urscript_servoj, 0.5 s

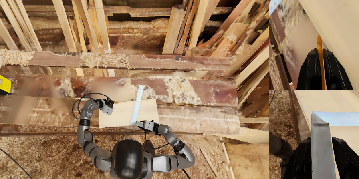R joints -10 -55 16 -40 32 32 39, 207 -46 59, 24 82 -51, 97 -24 7, 28. L joints -48 55 -17 23 7 -35 -72, 342 139 68, 30 -63 -72, -69 38 -62, 7. Camera 75 -4 1100, 33 0 -94, 2 -100 1
servoj([-0.1827, -0.9521, 0.2707, -0.6995, 0.5562, 0.5636, 0.6727]) # right
rq_move(166) # right
servoj([-0.8338, 0.9556, -0.2976, 0.3985, 0.1267, -0.6024, -1.2512]) # left
rq_move(233) # left

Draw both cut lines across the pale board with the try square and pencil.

servoj([-0.3315, -0.8818, 0.4405, -0.6626, 0.4951, 0.5757, 0.7412]) # right
rq_move(255) # right
servoj([-0.9323, 0.9330, -0.3403, 0.5445, 0.2107, -0.8082, -1.2488]) # left
rq_move(255) # left
